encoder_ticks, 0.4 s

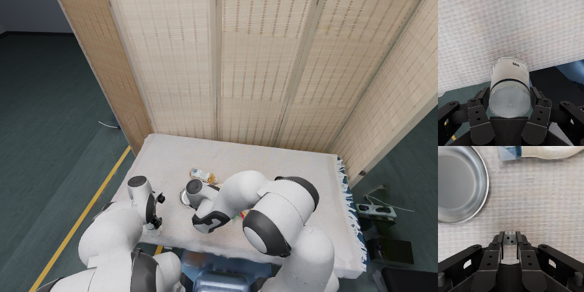R joints 28 16 17 -138 -24 155 29, 354 109 55, 10 -3 -99, -14 -99 1, 15. L joints 26 -27 -10 -173 3 138 -8, 250 349 117, -16 7 -98, -37 -93 0, 55. Camera -59 -11 1091, 64 4 -76, 5 -100 -1
2364,2235,2243,476,1771,3816,2380,15,2346,1743,1930,83,2078,3622,1955,55

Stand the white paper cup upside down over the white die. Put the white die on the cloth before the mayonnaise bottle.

2389,2280,2207,476,1715,3861,2428,3,2346,1743,1930,83,2078,3622,1955,55
